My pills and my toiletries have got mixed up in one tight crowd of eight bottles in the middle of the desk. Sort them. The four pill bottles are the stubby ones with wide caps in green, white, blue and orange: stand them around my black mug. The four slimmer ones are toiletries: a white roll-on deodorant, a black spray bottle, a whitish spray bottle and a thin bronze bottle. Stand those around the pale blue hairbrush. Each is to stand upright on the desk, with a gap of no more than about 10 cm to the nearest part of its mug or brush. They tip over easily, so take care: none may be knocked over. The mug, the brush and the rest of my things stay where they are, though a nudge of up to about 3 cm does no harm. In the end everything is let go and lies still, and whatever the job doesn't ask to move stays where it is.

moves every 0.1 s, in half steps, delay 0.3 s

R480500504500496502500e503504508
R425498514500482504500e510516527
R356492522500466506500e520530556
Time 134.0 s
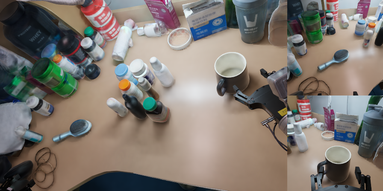C555 R511644328461525589591499541070e528622191 L332643275523557579596500472070e362606159

R304484516500452506500e526536578
R283478499500444502500e529536593
R291478479500444498500e528530599
R320482463500448494500e527520592
R365490459501458490500e522510576
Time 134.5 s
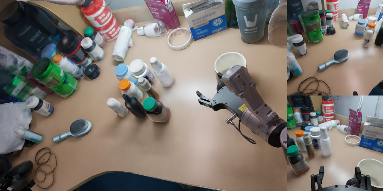C555 R480644330439525575578503562070e532627201 L332643275523557579596500472070e362606159

R420494469503474492500e514504549
R467496487502488496500e506502521
R492498497
hold
hold
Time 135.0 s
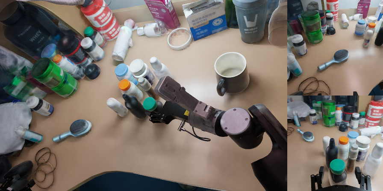C555 R446642322419529550553501585070e537631218 L332643275523557579596500472070e362606159

hold
R492508505
R483518511
R479524514
R479522514
R479522514
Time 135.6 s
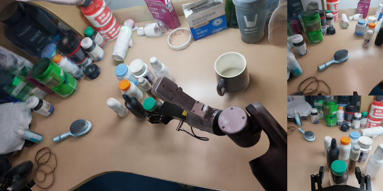C555 R445643323418530549552500586070e536631220 L332643275523557579596500472070e362606159

R479522514
R481520513
R483516513
R489510509
R494506505
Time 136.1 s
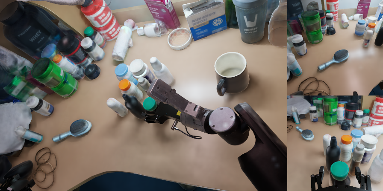C555 R440649326418530549552500586070e533634223 L332643275523557579596500472070e362606159

R496504504500502500460
R498502502500502500460
R500500500500500502460
R500500500500500502460
R500500500500500500460
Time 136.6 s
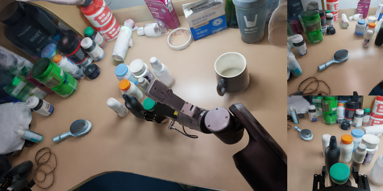C555 R438651327418530550552500585050e531635225 L332643275523557579596500472070e362606159

R500500500500500500460
R502492500
R504482498
R506472495
R509470493
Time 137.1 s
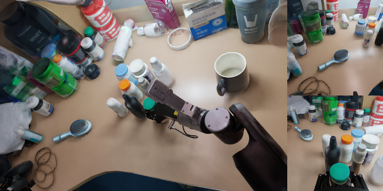C555 R438651327418529550552500585041e531635225 L332643275523557579596500472070e362606159

R511472491
R513474491
R507484493
R502494496
hold
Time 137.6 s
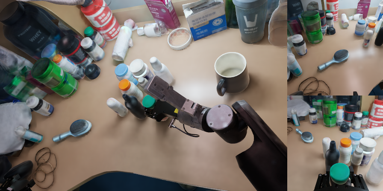C555 R440645326418529550552500585041e533634224 L332643275523557579596500472070e362606159

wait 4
R510498499500504502490e503498490
R538502501500510504490e507490466
R576510500498520504490e515480441
R609516497496528502490e521466419
R627518488498532500490e523454408
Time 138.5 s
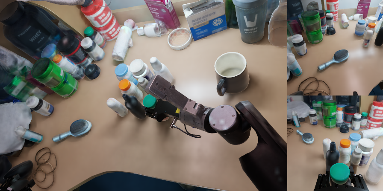C555 R442644325419528551553501584041e534632221 L332643275523557579596500472070e362606159

R634514483498532498490e523444408
R624512476498528496490e521442417
R600506478498522494490e515448435
R562506483498514494490e509464461
R525502492500506496490e505484484
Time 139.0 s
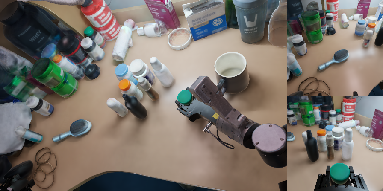C555 R470645324433527569572502569041e538624203 L332643275523557579596500472070e362606159

R506502498
hold
hold
hold
R516506497
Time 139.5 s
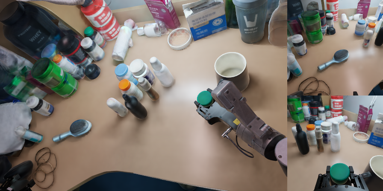C555 R481646321440529574578500563041e540617195 L332643275523557579596500472070e362606159

R531512492
R537522487
R535526487
R527522490
R519518493
R510512495
R508510497
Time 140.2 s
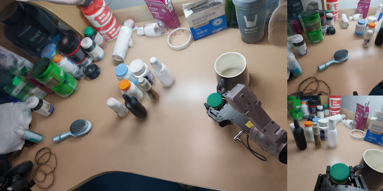C555 R488648320440529575578499563041e541615193 L332643275523557579596500472070e362606159

R504508498
R502506498
R500504498498500502529
R500504498498500502529
R500504500498500500525
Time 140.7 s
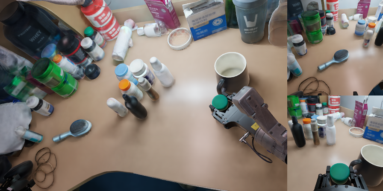C555 R490650319440529575578499563041e541614193 L332643275523557579596500472070e362606159

R500504500500500500508
R500502500
hold
hold
R500490498
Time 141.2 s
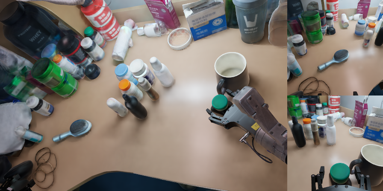C555 R490651319440529575578500563068e541614193 L332643275523557579596500472070e362606159

R502482498
R502464496
R502456494
R502470494
R500490496
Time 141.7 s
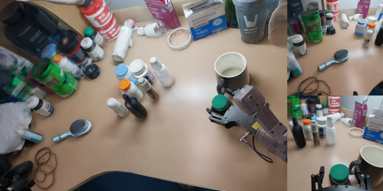C555 R490648319440529575578500563068e541614192 L332643275523557579596500472070e362606159

hold
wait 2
R494498504e502502504
R483496515500504506500e501510512
R464490529499506512500e500524526
R443486540497508518500e497536540
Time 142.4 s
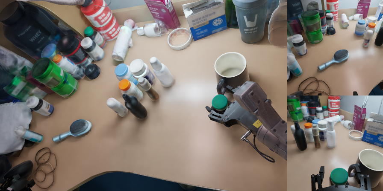C555 R490644318440529575578500563068e542613191 L332643275523557579596500472070e362606159

R424482548496508520500e496544554
R408482549494506520500e495548566
R394482546493504517500e494550578
R385486537491502513500e493546586
R378490524489498507500e492542594
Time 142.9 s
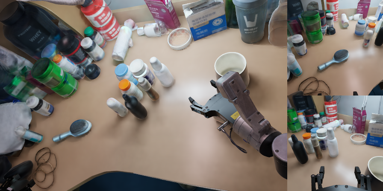C555 R478643326442525578582513557068e541619200 L332643275523557579596500472070e362606159

R377494510488496501500e490536600
R382498498491492493500e490528602
R391502487493490485500e490518602
R407508480496490480500e490510600
R426510476498490476500e491502592
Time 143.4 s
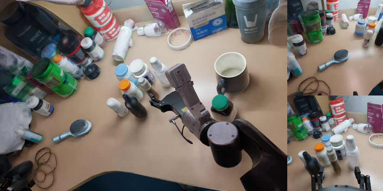C555 R450643332442530575581524553068e539629221 L332643275523557579596500472070e362606159

R446514478500490474500e493496584
R461512481504492474500e494492572
R475510486506494476500e495492558
R485508489505496482500e496492544
R492504495503498490500e498494526
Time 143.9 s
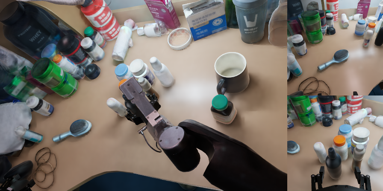C555 R431647326444545569581510558068e537631242 L332643275523557579596500472070e362606159

Re499496512
hold
R502502502
R504502502
R504502502
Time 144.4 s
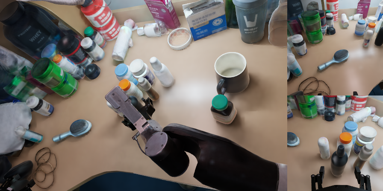C555 R428648323447549569579501561068e536630250 L332643275523557579596500472070e362606159

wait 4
R493506509
R486514519
R480516522
R480516522
R480514522
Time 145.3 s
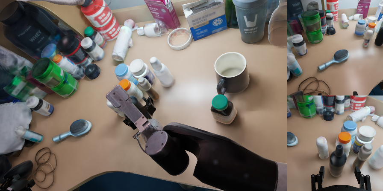C555 R428649325448549569580500560068e536630251 L332643275523557579596500472070e362606159

R480514522
R482512521
R483512517
R487508511
R491504507
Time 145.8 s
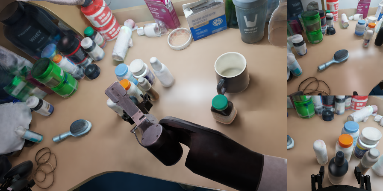C555 R424654331448549569580500560068e531631254 L332643275523557579596500472070e362606159

R496500504502498500460
R496498500502498500460
R498500498500500500460
R500500500500500500460
R498500500500500500460
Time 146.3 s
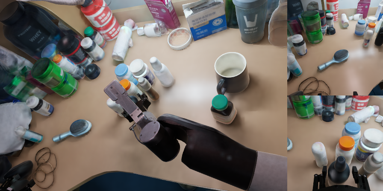C555 R422655333447549569580500560053e529632256 L332643275523557579596500472070e362606159

R498500498500500500460
R500490498
R500480496
R501468492
R499462488
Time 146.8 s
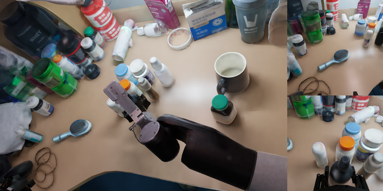C555 R422655333447549569580500560048e529632256 L332643275523557579596500472070e362606159

R499462486
R499462482
R502464480
R502466480
R501478488
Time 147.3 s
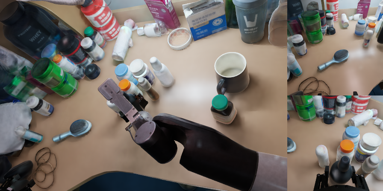C555 R422648330448549569580499560048e529632255 L332643275523557579596500472070e362606159

R498490496
hold
hold
hold
hold
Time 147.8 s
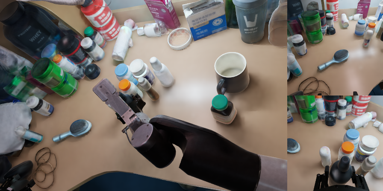C555 R423644328447549569580500560048e528632255 L332643275523557579596500472070e362606159

R475502490498496502490e487502507
R412512467496484504490e458506529
R341522433496468506490e421506556
R295520401498456506490e394498572
R297516385502452500490e386486575
R334512394508458497490e397478564
R395506429508472497490e432480543
R456502470506488498490e470488520
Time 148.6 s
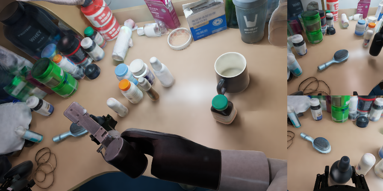C555 R391649312432550554564504577048e514633264 L332643275523557579596500472070e362606159

R490498497
hold
R502500504
hold
hold
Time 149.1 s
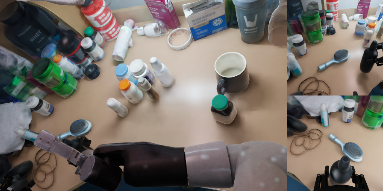C555 R373650299424549543550500587048e501630272 L332643275523557579596500472070e362606159

hold
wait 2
R487510507
R475520514
R477518510
R484512505
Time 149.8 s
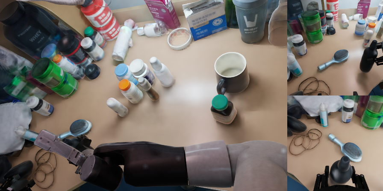C555 R373651300425549544550500586047e501630272 L332643275523557579596500472070e362606159

R492508501
R494506502
R496504500
hold
R498500498498500500523
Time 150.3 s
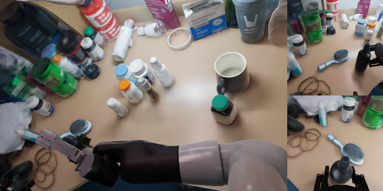C555 R369654302425549544550500586047e498629273 L332643275523557579596500472070e362606159

R498500498498500500523
R498500498500500500520e499494508
R500502498500500500505e499494508
hold
hold
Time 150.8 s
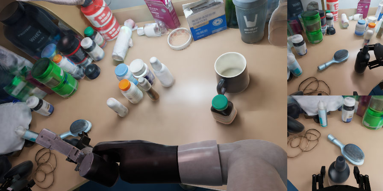C555 R368654302425549544550500586066e498629273 L332643275523557579596500472070e362606159

hold
R504494496
R510484495
R517466487
R521456486
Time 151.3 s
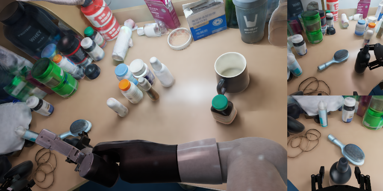C555 R369655302425549544550500586068e498629274 L332643275523557579596500472070e362606159

R523450484
R523450484
R526450482
R526452482
R513470489
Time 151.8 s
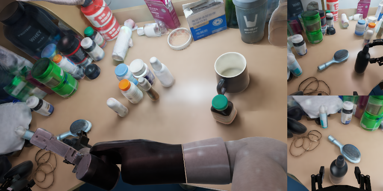C555 R374646300425549544551500586068e501629274 L332643275523557579596500472070e362606159

R502488494
hold
R500496496
R500496498
R498498498
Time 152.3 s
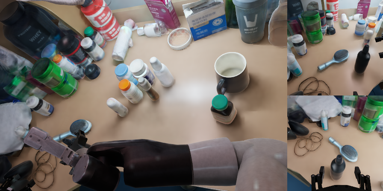C555 R377639298425549544551500586068e503629273 L332643275523557579596500472070e362606159

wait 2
R524506546500516502500e511506491
R592526648500554504500e537518469
R669552718502584502500e558524449
R667558674502570498500e552520452
R588538573500532496500e526510474
R523514514498508498500
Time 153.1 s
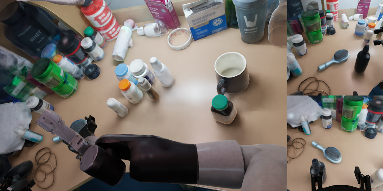C555 R389640316436546562570501571068e506631270 L332643275523557579596500472070e362606159

hold
hold
hold
hold
R495516510500500500495
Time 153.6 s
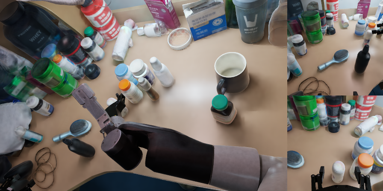C555 R405646332452547574584500554068e512633265 L332643275523557579596500472070e362606159

R489530517500500500495
R486536521
R484532521
R488526519
R489520515
R493512509
R494506505
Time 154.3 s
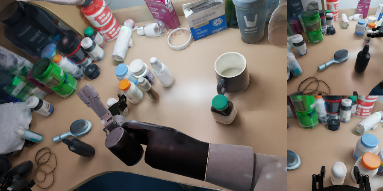C555 R403654336453547574584500554064e510633266 L332643275523557579596500472070e362606159

R496500504502498500460
R498498502502498500460
R500498502502500500460
R500498502500500500465
R500498502500500500465
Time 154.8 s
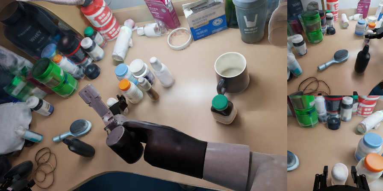C555 R401657337452547574584500554044e509633266 L332643275523557579596500472070e362606159

R500498502500500500465
R498488502
R496478502
R490470501
R488470501
